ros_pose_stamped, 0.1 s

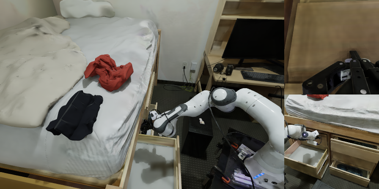R 773 90 -506, 68 33 -66, -43 90 1, 0. Camera 340 667 484, 43 -62 -65, -82 -57 0
pose: {position: {x: 0.7730, y: 0.0898, z: -0.5064}, orientation: {x: -0.201, y: 0.888, z: 0.095, w: 0.403}}
gripper: {position: 0.0000}

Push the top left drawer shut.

pose: {position: {x: 0.7861, y: 0.0998, z: -0.5003}, orientation: {x: -0.199, y: 0.884, z: 0.095, w: 0.412}}
gripper: {position: 0.0002}
